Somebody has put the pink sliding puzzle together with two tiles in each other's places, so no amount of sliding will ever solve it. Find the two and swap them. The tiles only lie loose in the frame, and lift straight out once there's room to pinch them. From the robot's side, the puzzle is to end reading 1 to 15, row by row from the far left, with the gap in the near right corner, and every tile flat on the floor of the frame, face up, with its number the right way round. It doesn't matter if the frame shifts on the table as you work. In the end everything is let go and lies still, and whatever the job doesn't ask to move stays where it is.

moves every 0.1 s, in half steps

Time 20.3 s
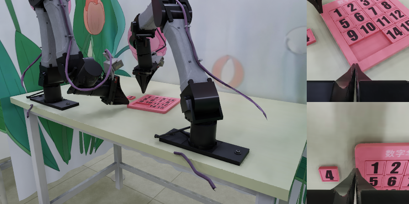C518 R496571497514597520586498449000 L474569468582521553553505415000

R575514472502494491500 L478576476491526538500
R548536474495494491500 L478576476489526537500
R523548467486494495500 L478576476489526537500
R517564452479496494500 L478576476491526538500
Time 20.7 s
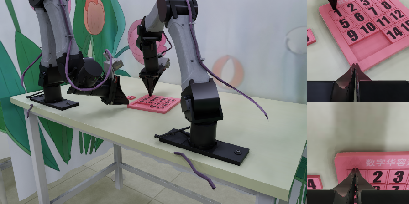C518 R501573496516596522587497450000 L474569468582521553553505415000

R517564452479498494500 L478576476491526538500
R518562453479498494500 L478576476491526538500
R508558438478496496500 L478576476489526537500
R498554425477496497500 L478576476489526537500
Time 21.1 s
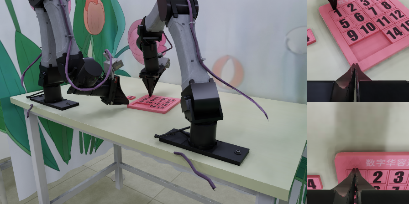C518 R501573496516596524587498450000 L474569468582521553553505415000

R489550416475496496500 L478576476491526538500
R484548409474496498500 L478576476491526538500
R480546411474496500500 L478576476491526538500
R484544419473496502500 L478576476489526537500
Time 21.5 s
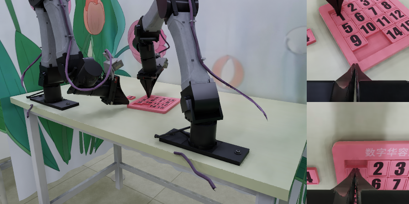C518 R499573491518595524587496451000 L474569468582521553553505415000

R489544423473496502500 L478576476489526537500
R489544426476496502500 L478576476491526538500
R487544422476496502500 L478576476491526538500
R487542422476498502500 L478576476491526538500
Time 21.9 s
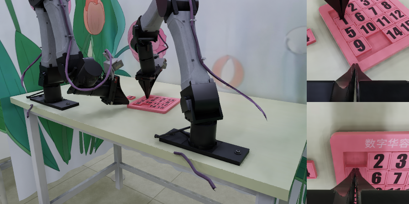C518 R498573488518596523587496451000 L474569468582521553553505415000

R488542425476498502500 L478576476489526537500
R491542430476498502500 L478576476489526537500
R493542437478498503500 L478576476491526538500
R497542439478496503500 L478576476491526538500
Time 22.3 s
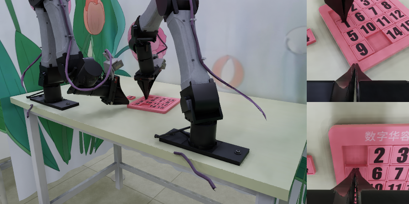C518 R497573487518596523587495451000 L474569468582521553553505415000

R495542441478496503500 L478576476491526538500
R495542441476496502500 L478576476489526537500
R495542441476496502500 L478576476489526537500
R495542441476496502500 L478576476491526538500
R497542442478496503500 L478576476489526537500
R497542442478496503500 L478576476489526537500
R495542441476496502500 L478576476491526538500
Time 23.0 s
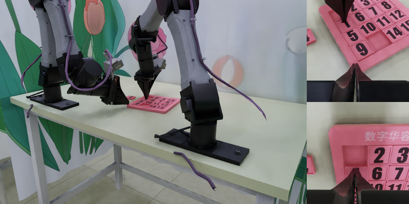C518 R497573487518595524587496451000 L474569468582521553553505415000

R495542441476496502500 L480576474489526537500
R497542442476496502500 L478576476491526538500
R497504475490498503500 L478576476491526538500
R501466506506500502500 L478576476491526538500
R499462507508500503500 L478576476489526537500
R498462503505500504500 L478576476489526537500
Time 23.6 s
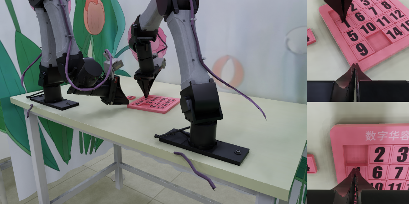C518 R497572487518595524587496451000 L474569468582521553553505415000

R500458500 L478576476491526538500
R501454498 L478576476491526538500
R529462489 L478576476491526538500
R558470481499500504500 L478576476489526537500
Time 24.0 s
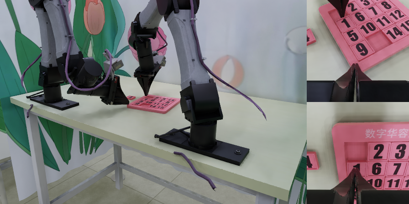C518 R497570487518595524587496451000 L474569468582521553553505415000

R576478470 L478576476489526537500
R592488470495498504500 L478576476491526538500
R593494465494494505500 L478576476489526537500
R565492469495492506500 L478576476489526537500
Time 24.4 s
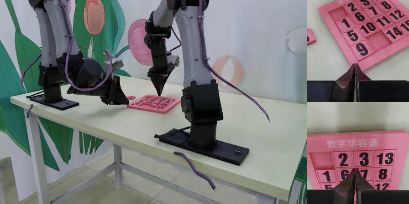C518 R510569484519596522585495448000 L474569468582521553553505415000

R563492471497490508500 L478576476491526538500
R568494471498490509500 L478576476491526538500
R559492473498492506500 L478576476491526538500
R535512474494492505500 L478576476489526537500
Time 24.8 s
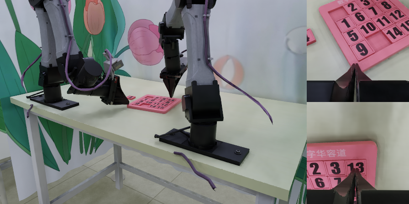C518 R522571482517596520586496449000 L474569468582521553553505415000

R510532477494492505500 L478576476489526537500
R503546464486494505500 L478576476491526538500
R502556448479496501500 L478576476489526537500
R501548453479496501500 L478576476491526538500
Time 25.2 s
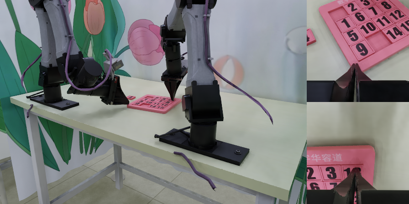C518 R522573482517596521586496450000 L474569468582521553553505415000

R503546454482496501500 L478576476491526538500
R484542465482496504500 L478576476489526537500
R470538474484496505500 L478576476489526537500
R459536481485496506500 L478576476491526538500
R453534486488496509500 L480576474489528537500
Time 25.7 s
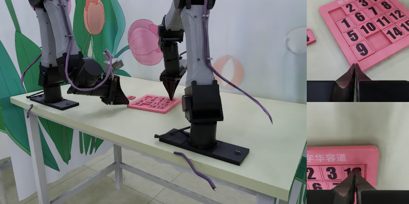C518 R521573483518596521587494451000 L474569468582521553553505415000

R453532486489498511500 L478576476489526537500
R459532481489500511500 L480576474489526537500
R462532481487500510500 L478576473489526537500
R462532481487500510500 L477576474491526538500
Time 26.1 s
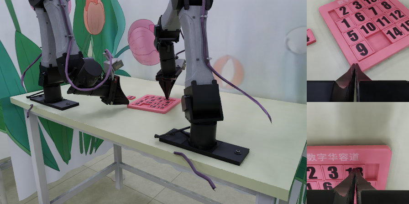C518 R517573485517596522587495451000 L474569468582521553553505415000

R463532482485500509500 L478576476491526538500
R465532480485500509500 L478576476489526537500
R466532481485500509500 L477576477489526537500
R472532478485500509500 L478576476489526537500
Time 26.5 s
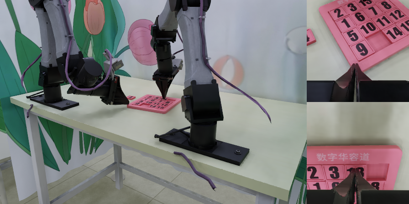C518 R514573486517596522587496451000 L474569468582521553553505415000

R477532474485500509500 L480576474489526537500
R481532472487500507500 L480574474489526537500
R481532472487500507500 L478576476489526537500
R481532472487500507500 L478576476489526537500
R481532472487500507500 L478576476489526537500
R481532472487498507500 L478576476489526537500
R481532472487498507500 L478576476489526537500
R481532472487498507500 L480576474489526537500
R501534466485500503500 L480576474489526537500
R518536461483500499500 L478576476489526537500
R529536456481500498500 L478576476489526537500
R537536453481500498500 L478576476489526537500
R542538449481500495500 L480576474489526537500
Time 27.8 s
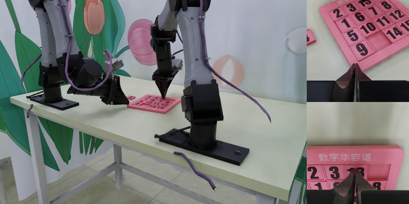C518 R514573486516596522587497451000 L474569468582521553553505415000

R546538447479500494500 L480576474489526537500
R552538446479500491500 L478576476489526537500
R553538445479500488500 L478576476489526537500
R554538443479498488500 L478576476489526537500
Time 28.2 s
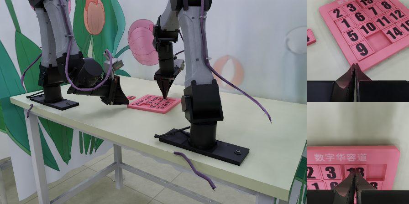C518 R515573485515596522587498451000 L474569468582521553553505415000

R556538444480498490500 L480576474489526537500
R557538443479498491500 L480576474489526537500
R554538443479498491500 L478576476489526537500
R549538447479498491500 L478576476489526537500
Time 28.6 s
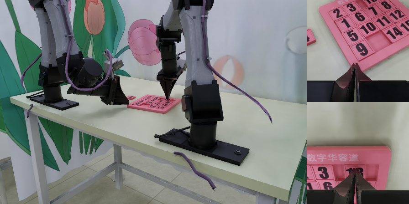C518 R518573484515597521587498451000 L474569468582521553553505415000

R542538449480498490500 L478576476489526537500
R539536449480498490500 L480576474489526537500
R539536449480500490500 L480576474489526537500
R538536451480500490500 L478576476489526537500
R538536451480500490500 L478576476489526537500
R540536452480500490500 L478576476489526537500
R538536451480500490500 L480576474489526537500
R515502471492498497500 L478576476489526537500
R491468493504498501500 L478576476489526537500
R490466490 L478576476489526537500
R493462489 L480576474489526537500
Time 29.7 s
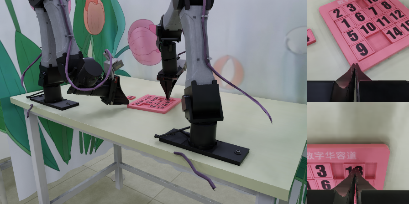C518 R518573483515597520587497451000 L474569468582521553553505415000

R495460494 L480576474489528537500
R497460498506500502500 L478576476489526537500
R497478500504500501540 L480576474489526537500
R497498500500500500540 L479574471489526537500
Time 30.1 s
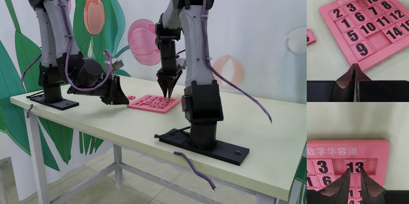C518 R517571483515597520587497451027 L474569468582521553553505415000

R500512490497500500529 L478576473489528537500
R501522483496500499500 L478576476489526537500
R502528478493500499500 L478576476489526537500
R507536468488500499500 L480574474489526537500
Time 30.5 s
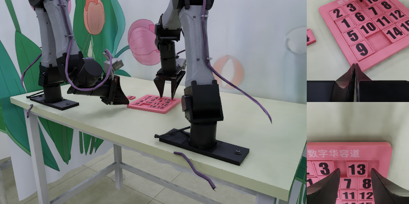C518 R517572484515597521587497451043 L474569468582521553553505415000

R507536468487498497500 L480576474489526537500
R507534468488498499500 L478576476489526537500
R509532469488498499500 L478576476489526537500
R510534467488498499500 L478576476489526537500
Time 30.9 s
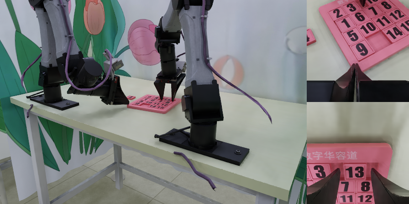C518 R517574483515597520587496451043 L474569468582521553553505415000

R511538466486498499500 L480576474489526537500
R513542464486498499500 L480576474489526537500
R513542464486498499500 L478576476489526537500
R511542463484498498500 L478576476489526537500
R511542463484498498500 L478576476489526537500
R511542463484500498500 L480576474489526537500
R511542463484500498500 L480576474489526537500
R513542464484500498500 L478576476489526537500
R513542464484500498500 L478576476489526537500
R513540464486500499500 L478576476489526537500
R513540464486500499477 L478576476489526537500
R511542463484498498477 L478576476489526537500
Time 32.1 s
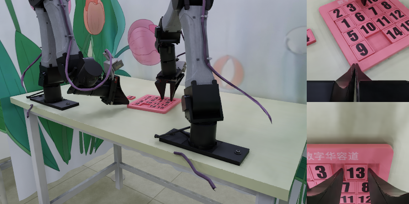C518 R517574483515597521587497452032 L474569468582521553553505415000

R511542460484500498487 L480576474489526537500
R511542460484500498491 L480576474489526537500
R513542460484500498491 L478576476489526537500
R513542460484500498491 L478576476489526537500
R512520471488500499490 L478576476489526537500
R511498483496500499490 L480576474489526537500
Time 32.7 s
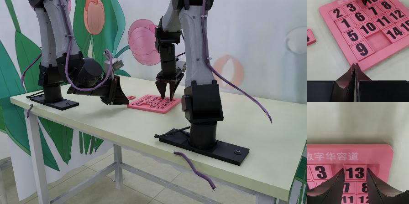C518 R517574483515597521587497452030 L474569468582521553553505415000

R506478489498500499490 L480576474489526537500
R501456493502500501490 L478576476489526537500
R501446498 L478576476489526537500
R500440500 L478576476489526537500
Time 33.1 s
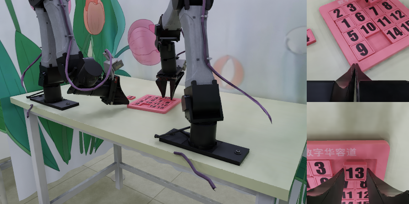C518 R517572482516597518587495452030 L474569468582521553553505415000

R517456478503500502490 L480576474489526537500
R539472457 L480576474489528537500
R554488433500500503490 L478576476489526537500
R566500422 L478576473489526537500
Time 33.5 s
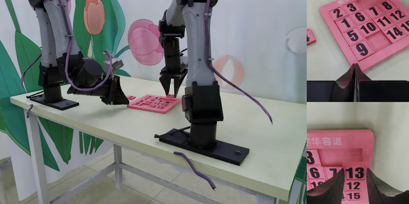C518 R522569477516597520587495450030 L474569468582521553553505415000

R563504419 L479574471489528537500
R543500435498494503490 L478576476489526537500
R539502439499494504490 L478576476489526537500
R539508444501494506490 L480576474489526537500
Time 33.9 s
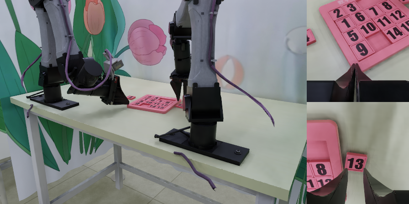C518 R530571468517597519586495450021 L474569468582521553553505415000

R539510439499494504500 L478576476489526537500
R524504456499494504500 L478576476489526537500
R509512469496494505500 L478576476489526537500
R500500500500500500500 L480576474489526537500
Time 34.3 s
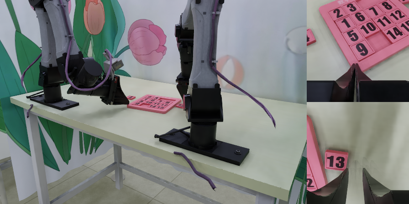C518 R534572464517597519587494450020 L474569468582521553553505415000

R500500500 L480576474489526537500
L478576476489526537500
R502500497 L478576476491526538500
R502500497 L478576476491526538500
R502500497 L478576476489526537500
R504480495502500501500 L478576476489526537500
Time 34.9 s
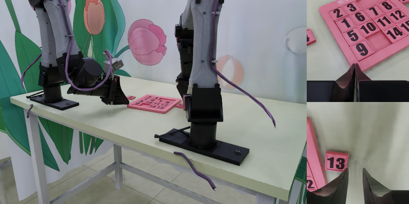C518 R534572464518597519586494450020 L474569468582521553553505415000

R502460494 L478576476491526538500
R498458496504490501531 L478576476489526537500
R495462504506480502531 L478576476489526537500
R496476502503474502518 L478576476491526538500
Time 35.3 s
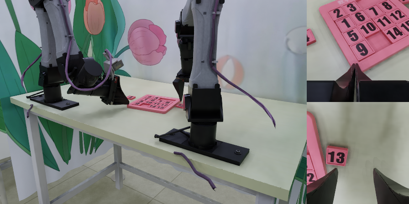C518 R535569464518597519587494451050 L474569468582521553553505415000

R494490498496470502500 L478576476489526537500
R488494499496462505500 L478576476489526537500
R486496505496456505500 L478576476491526538500
R482500504495450506500 L478576476489526537500
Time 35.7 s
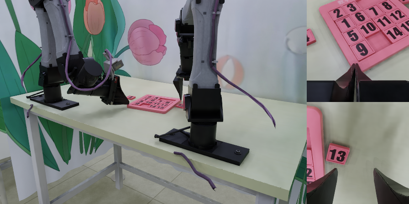C518 R535568465515597521594493466051 L474569468582521553553505415000

R482500504495446506500 L478576476491526538500
R480500500494444505500 L478576476491526538500
R480498500494444505500 L478576476489526537500
R480498500494444505500 L478576476489526537500
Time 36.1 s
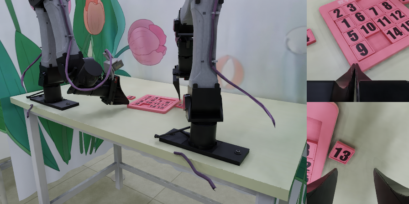C518 R534568467510597521599492489051 L474569468582521553553505415000

R481500498495444506500 L478576476491526538500
R480500500495442506500 L478576476489526537500
R480500500495442506500 L478576476489526537500
R479500501494442508500 L478576476491526538500
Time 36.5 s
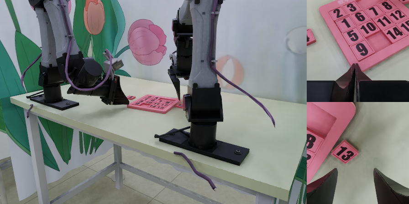C518 R533568468505598521599492514051 L474569468582521553553505415000

R478500498494442508500 L478576476489526537500
R478500498494442508500 L478576476489526537500
R478498498495442506500 L478576476491526538500
R478500498495442506500 L480576474489526537500
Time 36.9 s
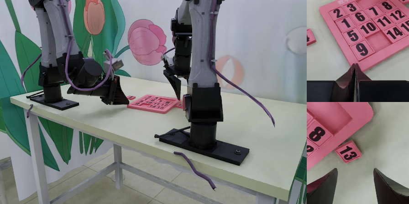C518 R531568469499598519592493538051 L474569468582521553553505415000

R478500498495442506500 L478576476489526537500
R478506498494444508500 L478576476491526538500
R480510500494444508500 L477576474491526538500
R479526491491442508500 L478576476489526537500
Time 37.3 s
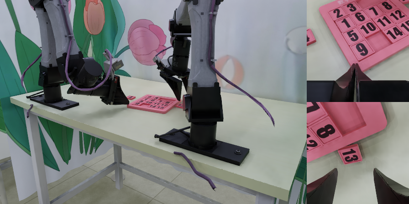C518 R530569470495599516580494559051 L474569468582521553553506415000

R479536481491444508500 L478576476489526537500
R482530481491456508500 L478576476489526537500
R485530481493472509500 L478576476489526537500
R487532485494482508500 L478576476489526537500
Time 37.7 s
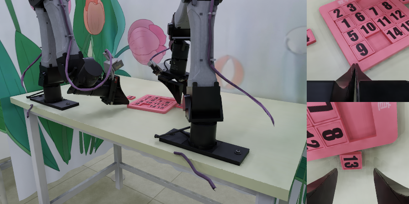C518 R529572471492599514569495573051 L474569468582521553553506415000

R486534482494488508500 L480576474489526537500
R487536477491492508500 L480574474489526537500
R489534471489494507500 L478576476489526537500
R489532469489494507500 L478576476489526537500
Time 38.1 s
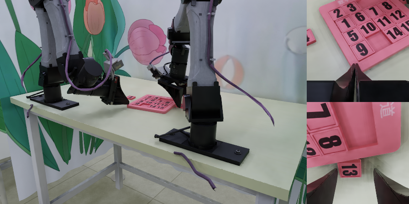C518 R529575471492599513568496574051 L474569468582521553553506415000

R492530468489496507500 L478576476489526537500
R493530467487496507500 L480576474489526537500
R493534464487496507500 L480576474489526537500
R494536462487498507500 L478576476489526537500
R494536462487498507500 L478576476489526537500
R494536462487496507500 L478576476489526537500
R494536462487496507500 L478576476489526537500
R494536462487496507500 L480576474489526537500
R494536462487498507500 L480576474489526537500
R494536462487498507500 L478576476489526537500
R494536462487496507500 L478576476489526537500
R494536462487496507500 L478576476489526537500
R494536462487496507470 L480576474489526537500
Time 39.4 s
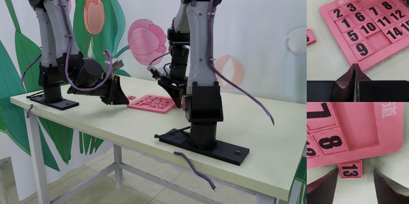C518 R529576471491599513568496574045 L474569468582521553553506415000

R494536462487498507470 L480576474489526537500
R495536464486498505482 L478576476489526537500
R498536463486496505491 L478576476489526537500
R498536463486496505491 L478576476489526537500
